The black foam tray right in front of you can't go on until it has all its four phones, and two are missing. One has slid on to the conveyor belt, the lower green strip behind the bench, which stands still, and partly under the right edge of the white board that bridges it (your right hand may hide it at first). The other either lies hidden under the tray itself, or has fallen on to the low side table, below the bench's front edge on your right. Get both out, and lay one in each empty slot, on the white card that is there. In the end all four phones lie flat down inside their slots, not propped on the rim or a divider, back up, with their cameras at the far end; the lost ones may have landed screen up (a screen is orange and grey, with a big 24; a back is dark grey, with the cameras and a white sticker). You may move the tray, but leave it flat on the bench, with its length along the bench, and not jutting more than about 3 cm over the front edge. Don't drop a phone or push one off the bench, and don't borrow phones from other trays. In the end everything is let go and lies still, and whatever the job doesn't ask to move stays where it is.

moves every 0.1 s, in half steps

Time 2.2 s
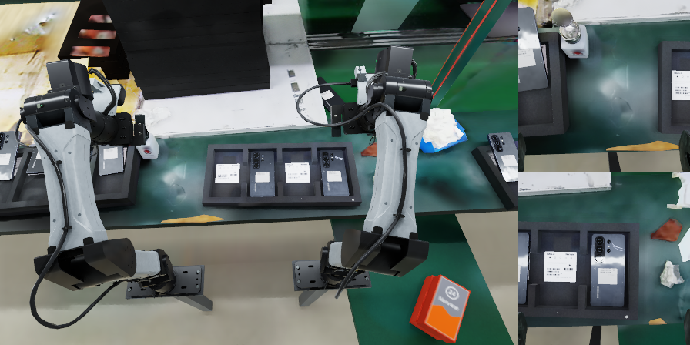C561 R557646363497589546600500506098 L421647356498589546600500504098

R510524501498500500492 L516518503498500500494
R520548502494502499492 L534538507496500500494
R528570502492502499487 L547554510494502499490
R532570505494500498491 L551552512498500500493
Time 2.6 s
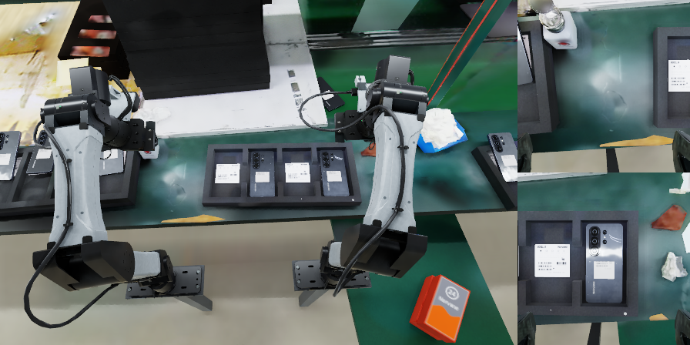C561 R559654363497591541600501504087 L426654356500591541600500501090

R532566507498500496486 L547546516502496500490
R529562509500498496491 L547546518504494500493
R531562511502498496487 L548546520504492498489
R533562511500498496491 L548548522504492498492
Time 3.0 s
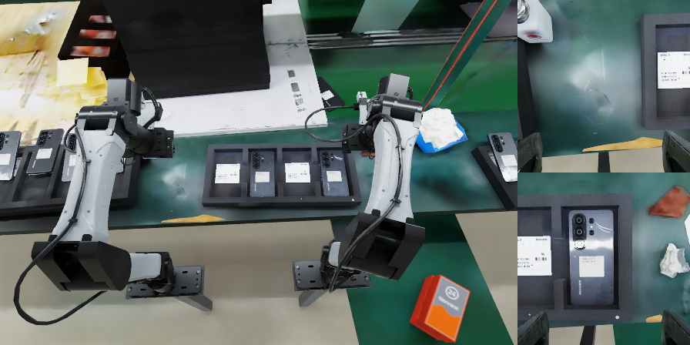C561 R565669363499593536600500502068 L437665357501593537600500499075

R533564513500498496486 L548546524502492498490
R533566513500498496490 L548548524502492498493
R533572513498498498487 L548552524502494498490
R533578515496498498492 L548560522498494498493
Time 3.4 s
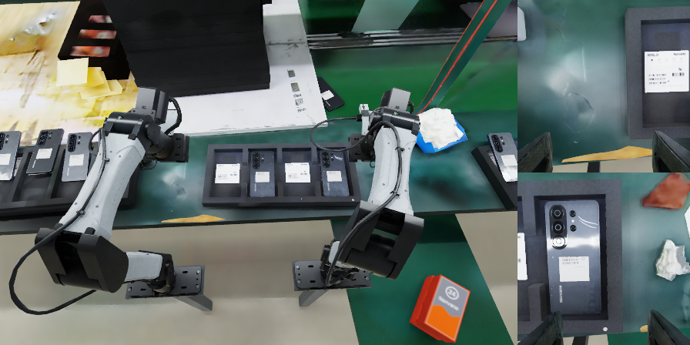C561 R570680363500594533600499501051 L445674359501593536600499498062

R527578518496498498491 L550560522498494500489
R520580520498498498495 L552558524498494498492
R514572521 L550560524498494498490
R512560521 L546560524498494498494
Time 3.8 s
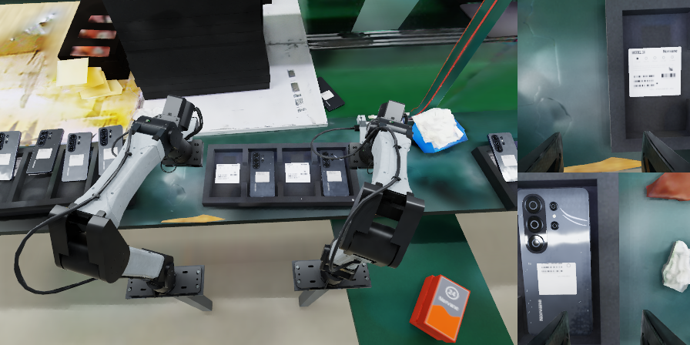C561 R572692365500595530600500502045 L453683361502595532600499498051

R510536519 L530542521500494500500
R509518515 L522540520502494500500
R505506508 L514536519504494500500
R504506500 L513540515
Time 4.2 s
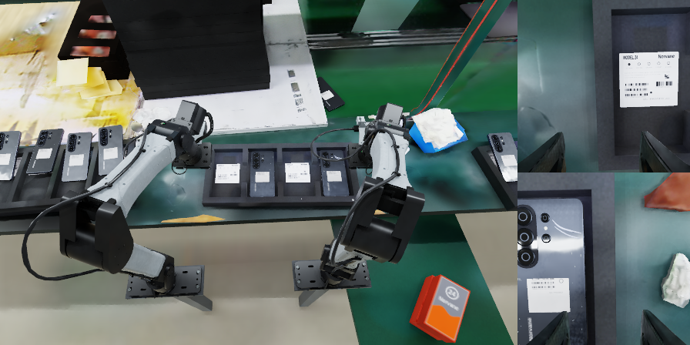C561 R573696368501594533600498502045 L458691363502595531600498499048

R500508496 L511538513
R501508494 L509530513
R501508492 L505526512
R501508492 L503524510
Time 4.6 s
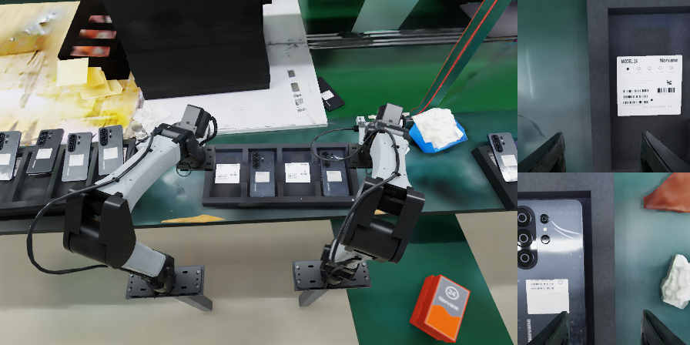C561 R573696368501594533600498502045 L459695364502595532600498499048

R501506494 L501524510
R500504496 L501524508
R500502496 L501524508
L499518506
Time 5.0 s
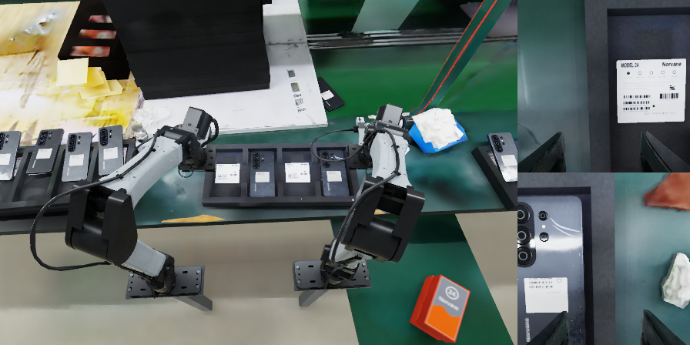C561 R573697368501595532600498502045 L459698365502595532600498499048

L500514504
L498508502
L498508500
L498508498
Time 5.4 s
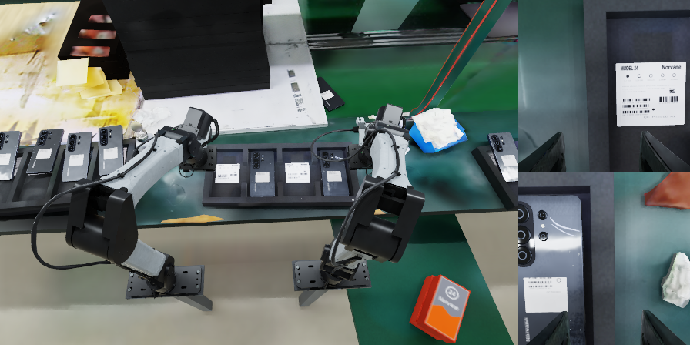C561 R573697367501595532600498502045 L459698366502594533600498499048

L496508498
L498508498
L498506498
hold
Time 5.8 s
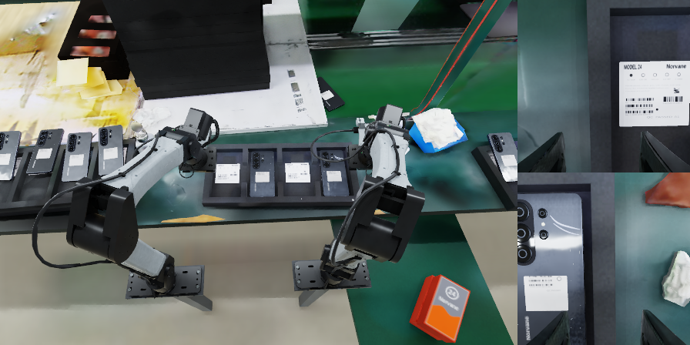C561 R573697367501595532600498502045 L459699366501595532600499500048

hold
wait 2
R502522504 L502522504
R501540508 L501542508
R503538510 L501542508
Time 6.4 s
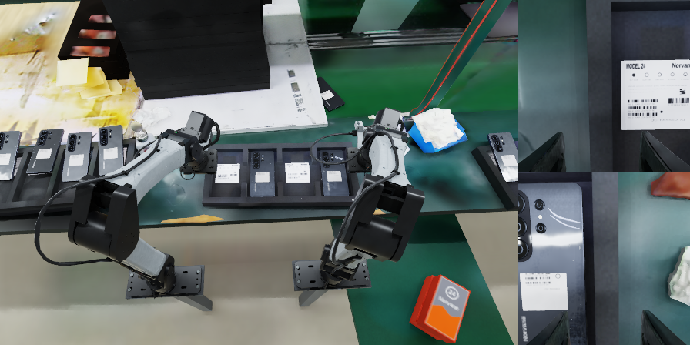C561 R572700366500595530600499502045 L459702366501595532600499500048

R507536517 L501538512
R508528523506502497500 L502528518
R508528523506502497500 L502526518
R506526521506500499500 L501526514
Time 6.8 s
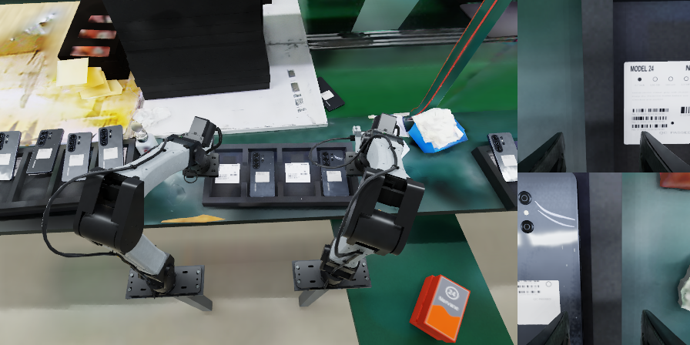C561 R573706366500596529600499502045 L459709367500595531600499500048

R504520518506500499500 L499522510
R505518516506500499500 L499518508
R503516516506500499500 L499516508
R503518514506500499500 L499516508
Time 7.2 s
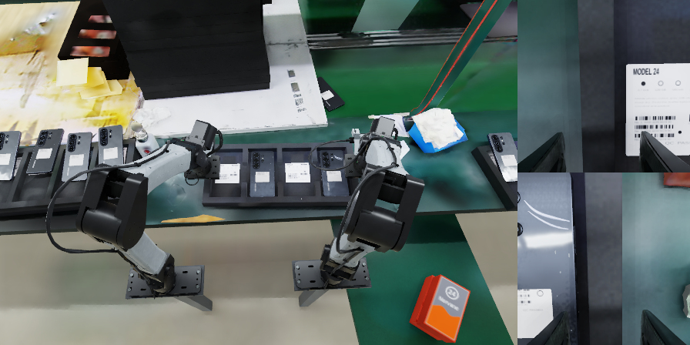C561 R573709367500596529600499502045 L459712367501595532600499500048

R503516514 L499516506
R503514514 L498514504
R503508514 L498508504
R503504514 L498504506
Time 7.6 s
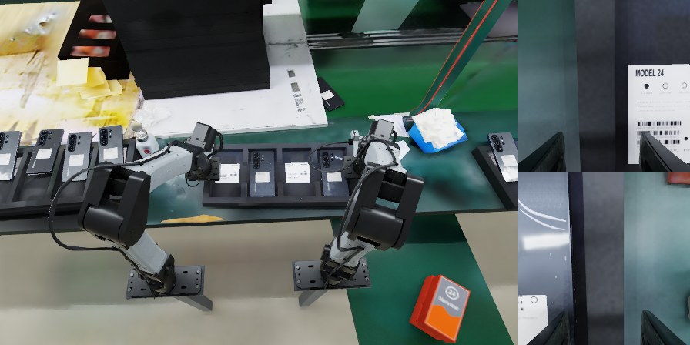C561 R573712367501595530600499502045 L459715367501595532600499500048

R501500512 L498500504
R501500510
R501502510
R501502510
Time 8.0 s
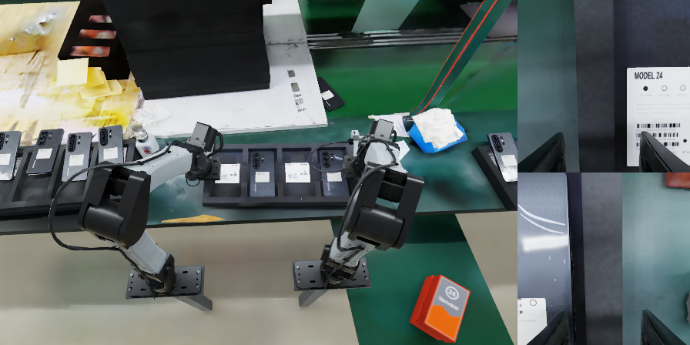C561 R573711368501595531600498502045 L460715367501595532600499500048

R501502508
R499500506
hold
hold
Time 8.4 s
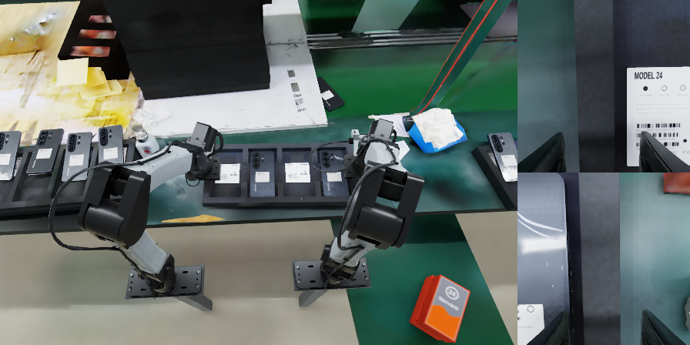C561 R574712369501595532600498502045 L460715367501595532600499500048

hold
hold
R498500500500500500460 L500502500498500498460
R498500500500500500460 L500500500498500498460
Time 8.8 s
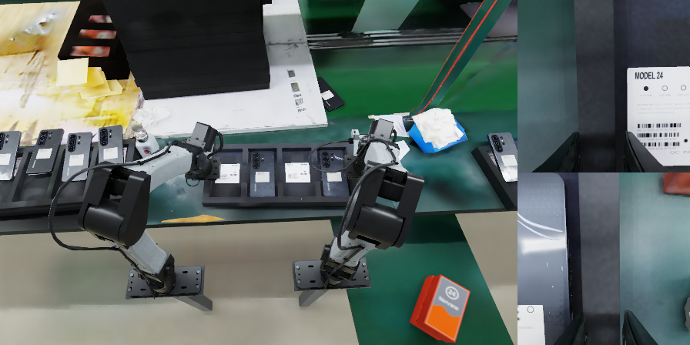C561 R574712369501595532600498502024 L459715368501595532600499500029

R500500500500502500476 L500500500498500498471
R502500498498502500480 L502500500498500498480
R502500498498502500479 L502500500498500498480
R502500498500502500479 L502500500498500498480
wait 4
R500478500 L502478500
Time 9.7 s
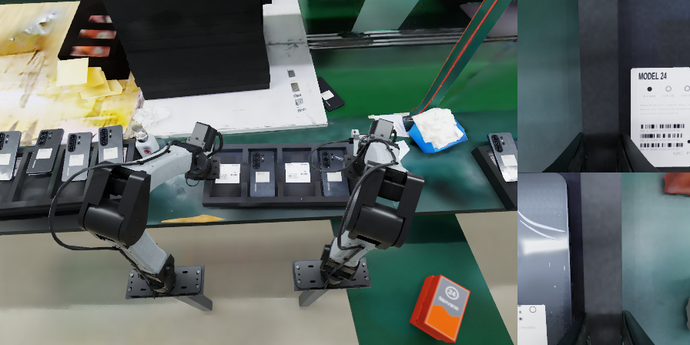C561 R573712369501595532600498502021 L459715368500595532600500500021

R500456500 L502456500
R490440497 L492440495
R480424500 L482428494
R457430504508498499490 L458434492508498499490
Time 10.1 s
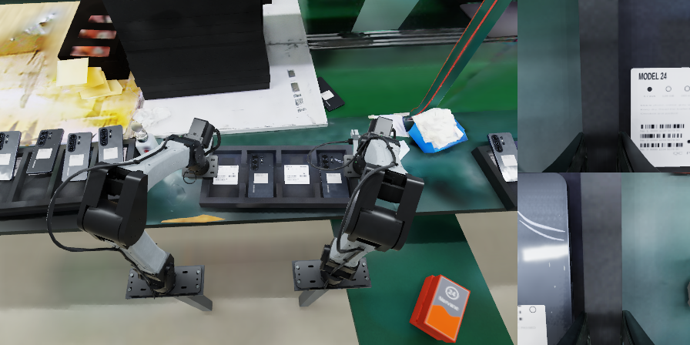C561 R572710365501597526600499501021 L458712366500597526600500499021

R439440509512496499490 L438440493512496499490
R427454508514496499490 L427452490514496501490
R426468502512498499490 L425466484512496499490
R426478494510498501490 L425474480510496501490
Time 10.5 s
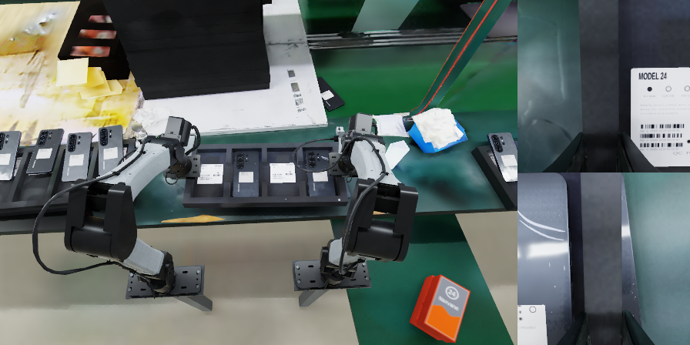C561 R559705365500596527600500503021 L445707363499596527600500501021

R428478496510498499490 L427476480510498501490
R428476498510498499490 L427474484512498501490
R428476500512498499490 L427472486512498499490
R426476500512498501490 L429474488512498501490
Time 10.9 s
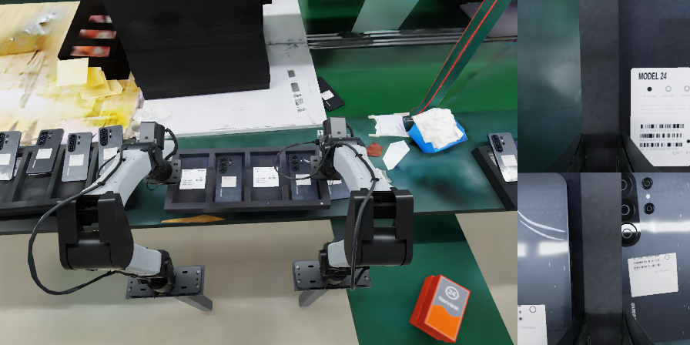C561 R547706362499596527600500505021 L433707358499597526600500503021

R428478498512500501490 L429474488512498501490
R428478498512500499490 L431476488514498501490
R428478498512500499490 L431476486514500501490
R456478502510500499490 L456476494514500501490
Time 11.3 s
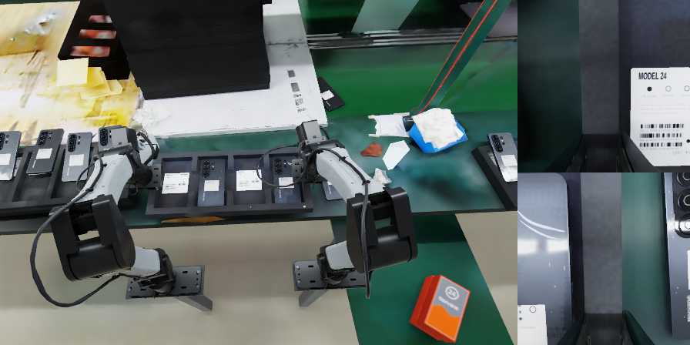C561 R534706360498596527600501506021 L420706354498597526600501505021

R471490506510500499490 L474488502512500501490
R479500508510500499490 L484498505512500499490
R485514511510500499490 L487512507512500499490
R491522515510500499490 L493520511514500499490
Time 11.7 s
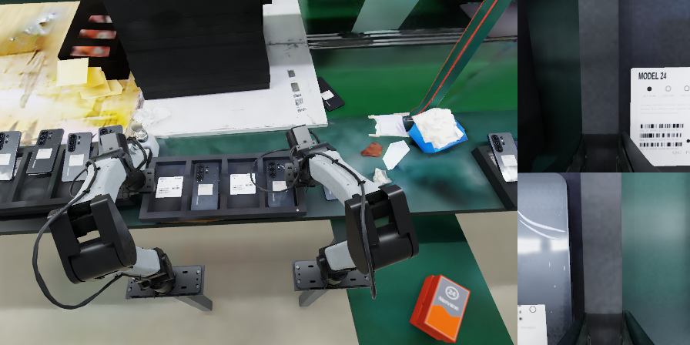C561 R529709358497596527600501507021 L415708351498597525600501505021

R498514520512500499490 L502514520514502499490
R500508522512500499490 L504508524514502499490
R500504524514500499490 L504502526516502499490
R500500526514500499490 L506498525516500499490
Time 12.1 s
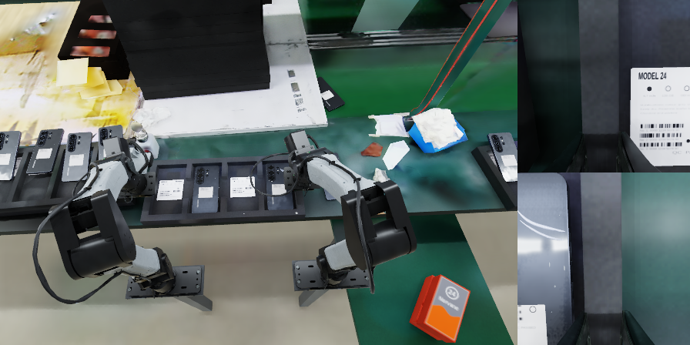C561 R529712357497596527600501507021 L415712351498597525600501505021

R500500524512500497490 L506502523514500499490
R500500522510500497490 L506502523514500499490
R500502522510500499490 L506502521512500499490
R502506520510500499490 L505504516512500499490
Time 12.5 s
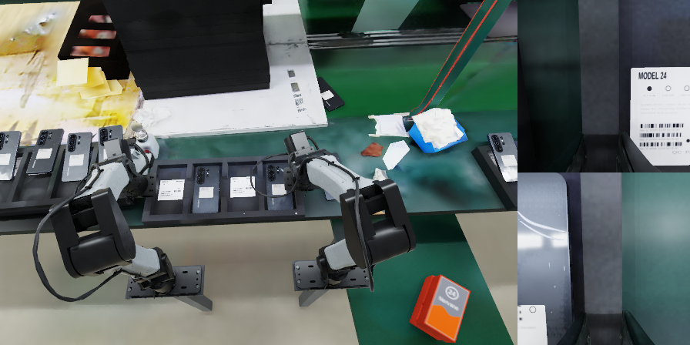C561 R529714358497596528600501506021 L415714352498596527600501505021

R500512518508500499490 L505508516510500501490
R500512518508498499490 L505510514510500501490
R500508518508498499490 L505506514508500501490
R500506518508498499490 L505502512508500501490
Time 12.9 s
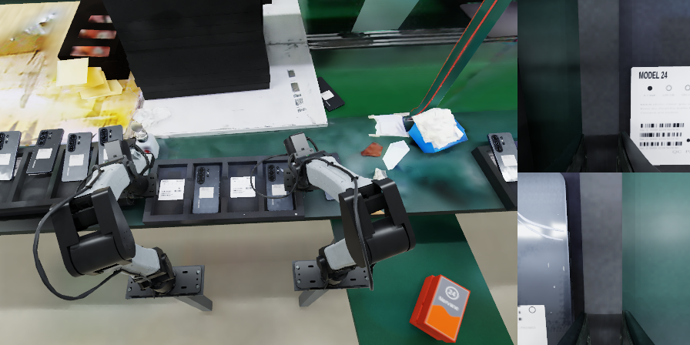C561 R529715358498596528600501506021 L415715352498596528600500505021

R500506518508498499490 L505502512508500501490
R500504518508498499490 L505502512508500501490
R500506518508498499490 L505502512508500501490
R501506516508498499490 L505502512508500501490
R500504518508498499490 L505502512508500501490
R500504518508498499490 L505502512508500501490
R500504518508498499490 L505502512508500501490
R500504518508498499490 L505502512508500501490
R500504518508498499490 L505502512508500501490
R500504518508498499490 L505502512508500501490
R501506516508498499490 L503502512508498501490
R500504518508498499519 L503502512508498501519
R500504518508498499519 L503502512508498501519
R500504518508498499517 L505502512508500501517
R503500512506498499500 L504500504
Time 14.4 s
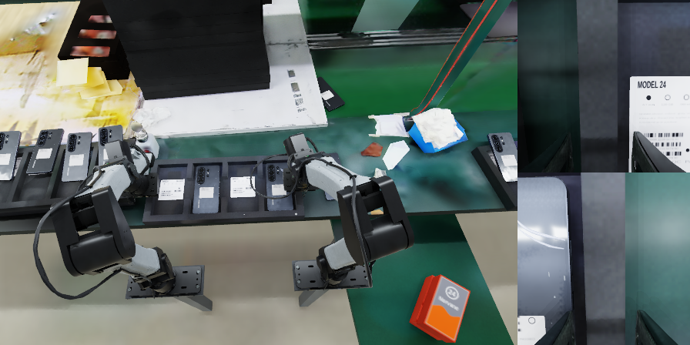C561 R529715360497595531600501506039 L415715354499595532600500505039

R503498508
R504498502
R504474500 L500470498
R502450498 L500444498
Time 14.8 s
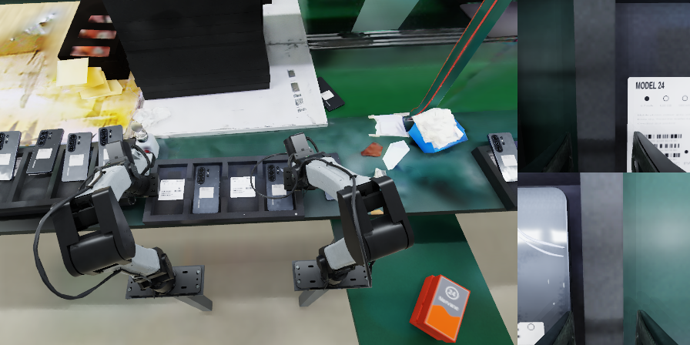C561 R529715360498595531600500507039 L415715354499595531600499505039

R518442502504498500511 L498416500
R532440507512496501511 L496398504
R540456501512496501506 L498406496
R540474499512492501514 L493412485494500499505
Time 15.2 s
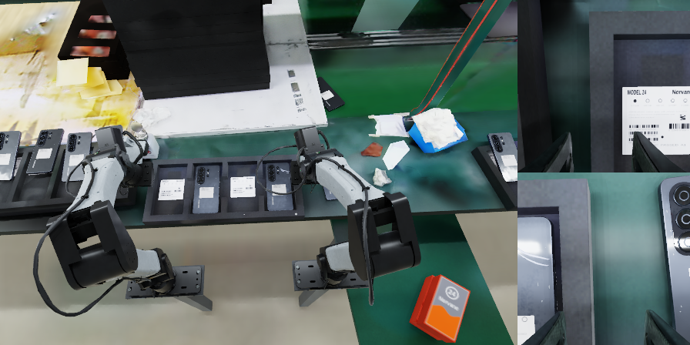C561 R535707363499592538600499505052 L414701357498594535600501505040

R543490496510488503514 L488416479492500499505
R540496497512488503508 L482416478494500499500
R546490508520486506514 L462422477498500500510
R549484514528482506513 L448428474500502498510
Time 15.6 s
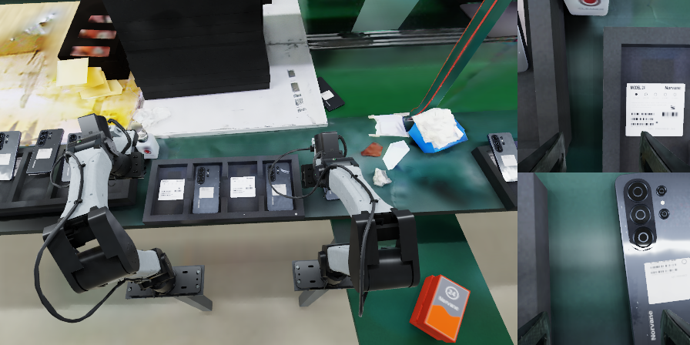C561 R545708361499590543600498505072 L410689356497594535600500508050

R531484515524484506507 L460450477500504500505
R528480520526480506514 L458462480500508500510
R534480525528478506514 L453472482500508498510
R546480522529482509516 L437468487504508498515
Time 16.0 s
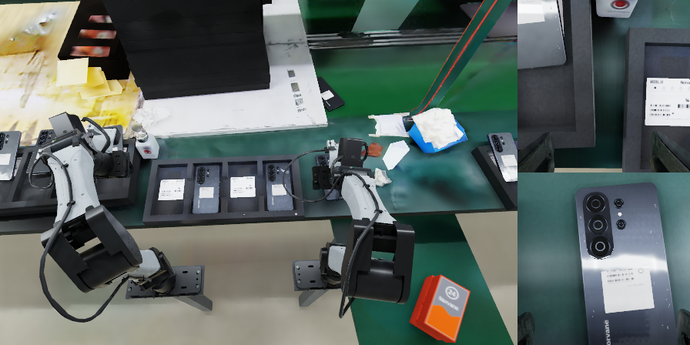C561 R556708362498586551600499507091 L401683353497593537600500509064

R540480521530480507509 L427466488506506501510
R510478521526478506505 L431468490508510501515
R490478519520480506500 L437468491508512499510
R479480516514484505500 L458474494506512499506
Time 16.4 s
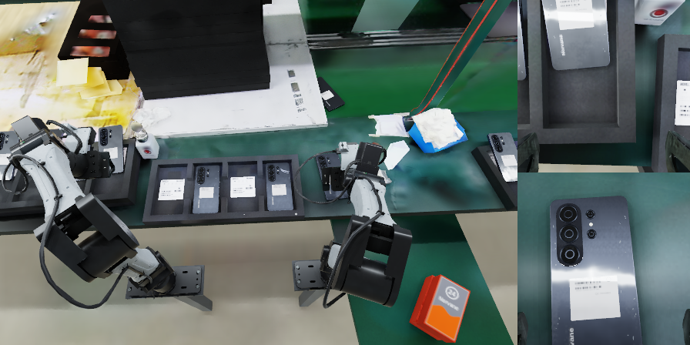C561 R561707364495582557599499511097 L389679352496592540599500510081

R479482512510488505500 L466476497504512498510
R483484509508490505500 L472478496504510498510
R483486509508492505500 L466478495504508498506
R487488507508494505500 L468480493504506500500
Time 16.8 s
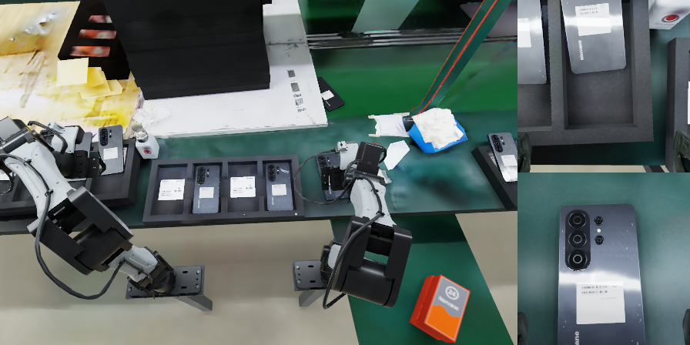C561 R560706364492580559599500514097 L383677351497591542600500508091

R492490505504496502500 L482486496504506498500
R496496502 L488486497504506498507
L488486497502504498507
L482484496
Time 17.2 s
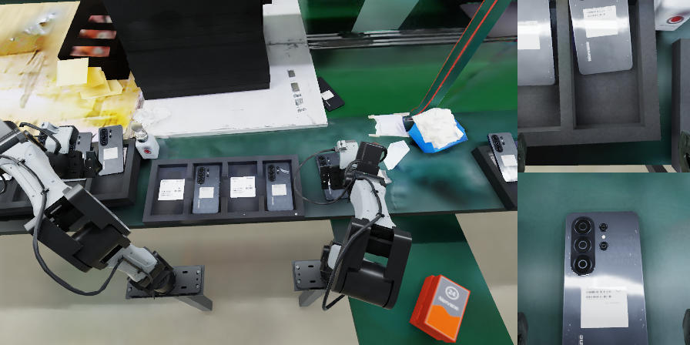C561 R559705365491579560599500515097 L380676351497590543600500507097

L480484496502504498500
L482486496
L484488495
L490490497
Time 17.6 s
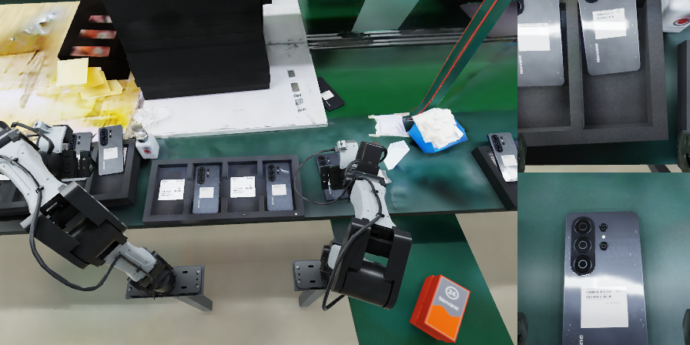C561 R559705365491579560599500515097 L377675351497590544600499507097

L496490498
L498490498
L498490498
L498490498
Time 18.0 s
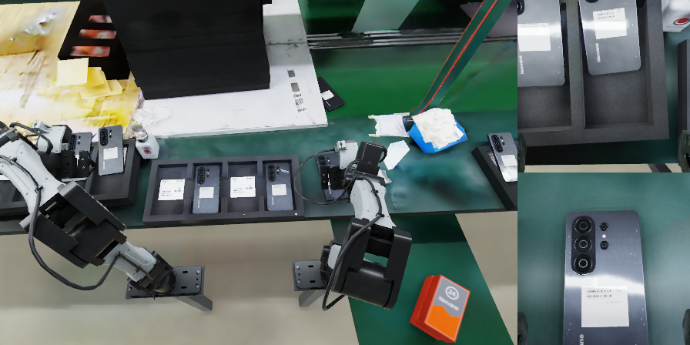C561 R559705365490580560599500515097 L377675351498590544600499506097

L498492498
L500494498
hold
hold
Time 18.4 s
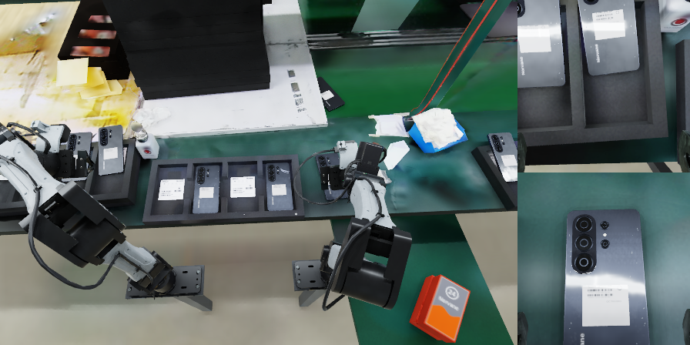C561 R559705365490580560599501515097 L377674350499590544600499505097

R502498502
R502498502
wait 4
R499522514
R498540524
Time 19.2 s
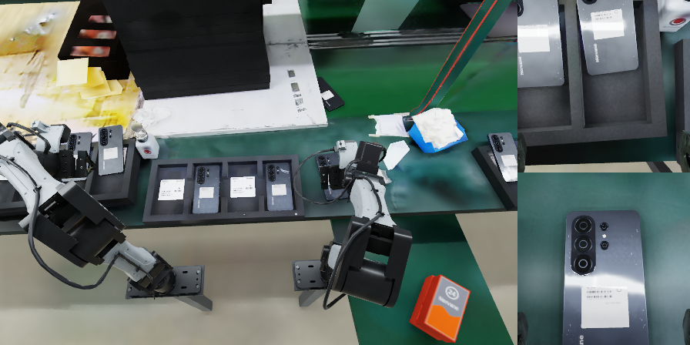C561 R559706365490580559599500516097 L377674350499590544600498505097

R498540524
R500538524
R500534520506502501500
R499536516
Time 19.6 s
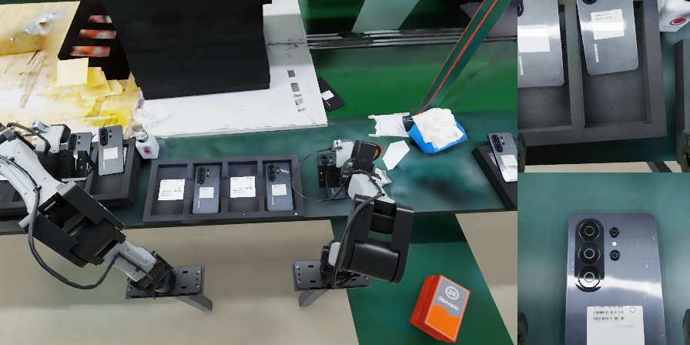C561 R558712369490580559599500517097 L377674350499590544600498505097

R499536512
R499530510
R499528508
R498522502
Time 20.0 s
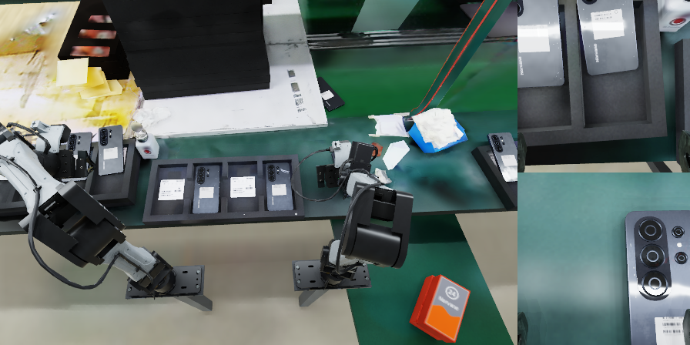C561 R558715372490580559599500517097 L377674350499590544600498505097

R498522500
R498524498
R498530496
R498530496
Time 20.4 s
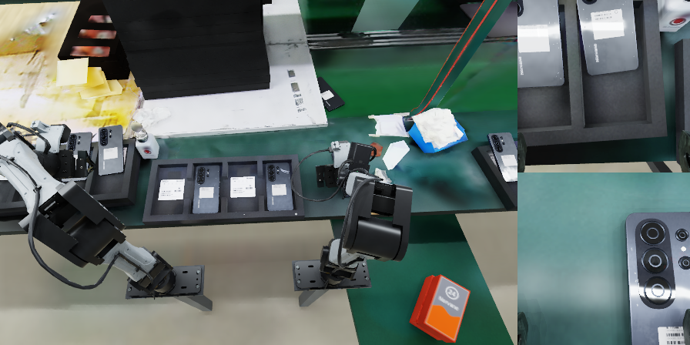C561 R558717373490580560599500517097 L377674350499590544600498505097

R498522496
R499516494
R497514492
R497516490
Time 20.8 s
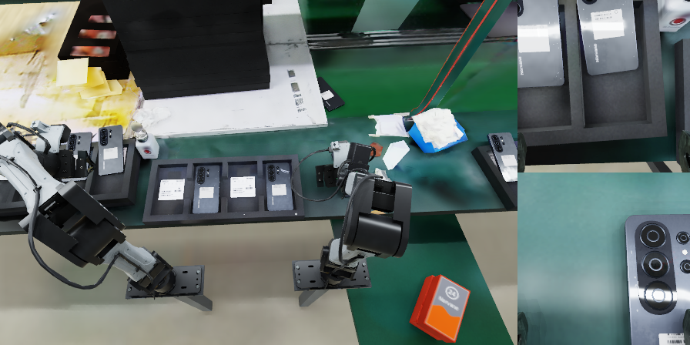C561 R558718373490579561599499517097 L377674350499590544600498505097

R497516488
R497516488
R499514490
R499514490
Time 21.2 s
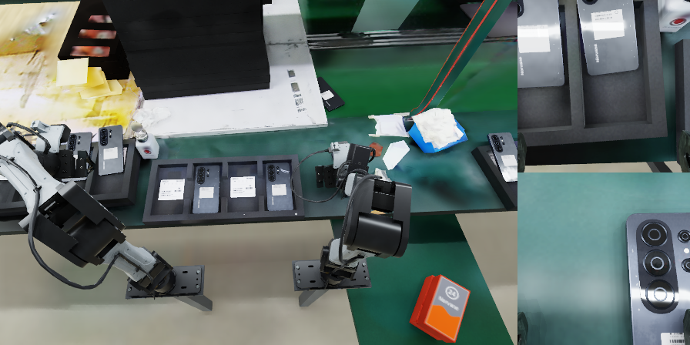C561 R558718373491579561599499516097 L377674350499590544600498505097

R499514490
R499514490
R499514490
R499514490
R499514490
R499514490
R499514490
R499512490
R499492490
R499470490
R521464492
R542458502
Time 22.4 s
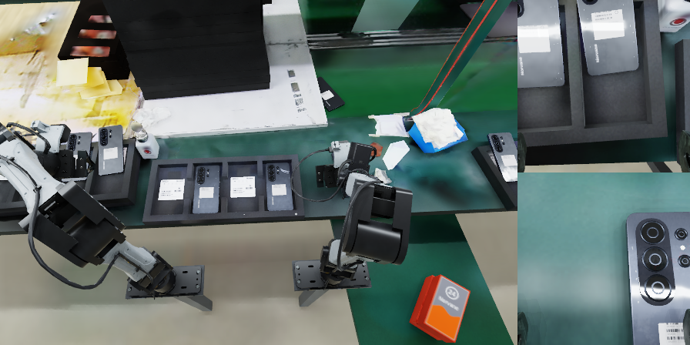C561 R559715373491579560599500516097 L377674350499590544600499505097

R562472505
R560488501
R540500499498492502500
R524510500498488504500
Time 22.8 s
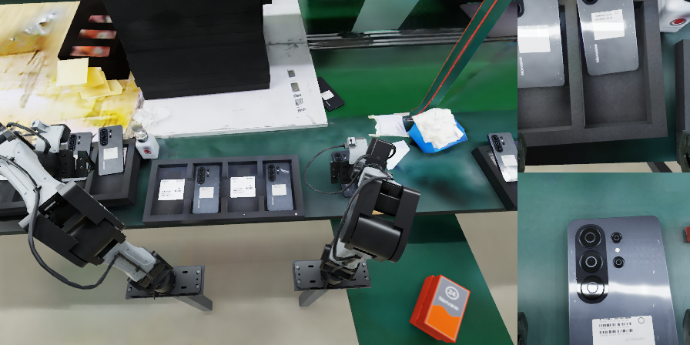C561 R569713373494579560599499512097 L377674350499590544600499505097

R518510506500488504500
R513504507502490502500
R505504510504492502500
R501504512504494500500
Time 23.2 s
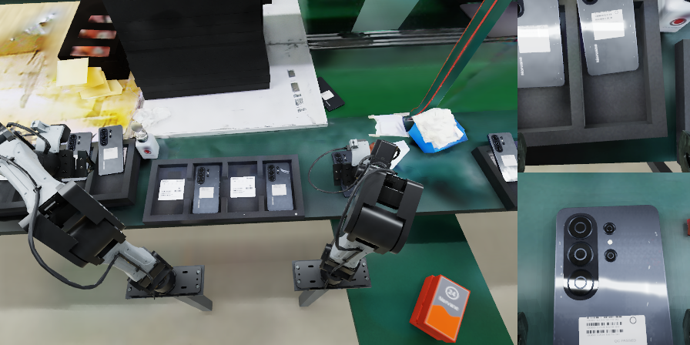C561 R571716373491581558599500515097 L377674350499590544600499505097

R501508512506494501500
R501504510506496501500
R501504510506496501500
R499510508504496502500
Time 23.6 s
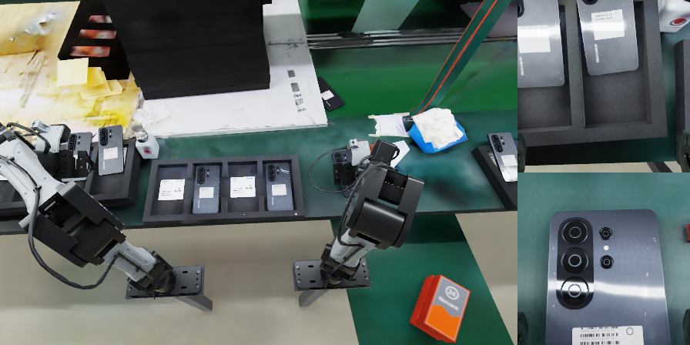C561 R572718375491580559599500515097 L377674350499590544600499505097

R498516506
R496516504
R496508502
R496502502
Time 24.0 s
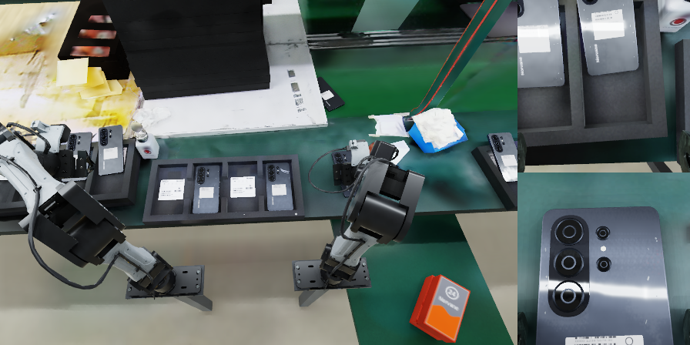C561 R572720375491580559599500515097 L377674350499590544600499505097

R494502499
R494502498
R494504498
R494504496
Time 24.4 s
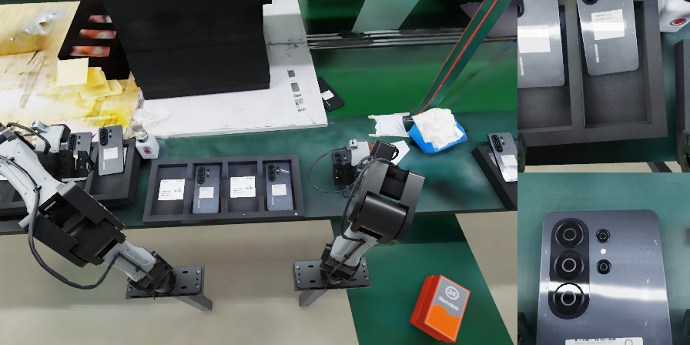C561 R572719376491580560599500516097 L377674350499590544600499505097

R494504498
R496502498
hold
hold
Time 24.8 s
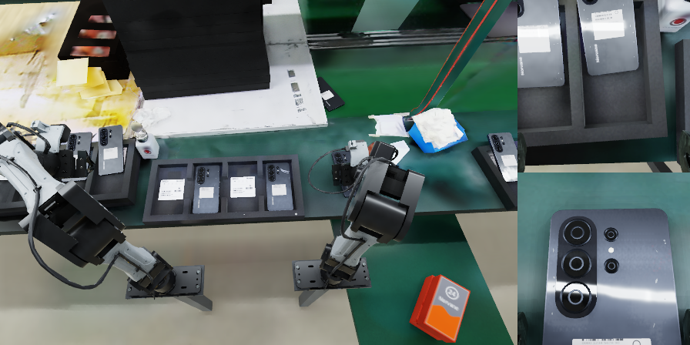C561 R571720375489579560599501517097 L377674350499590544600499505097

hold
hold
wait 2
R500500498500500500460
R500500498500500500460
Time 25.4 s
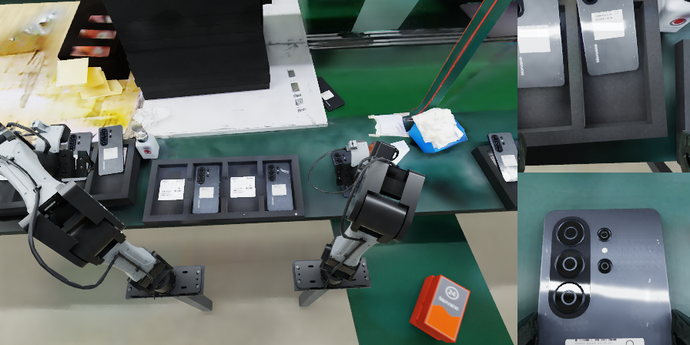C561 R572720375489579560599501517079 L377674350499590544600499505097

R498502498500500500460
R498502498500500500460
R498502498500500500460
R498502498500500500460
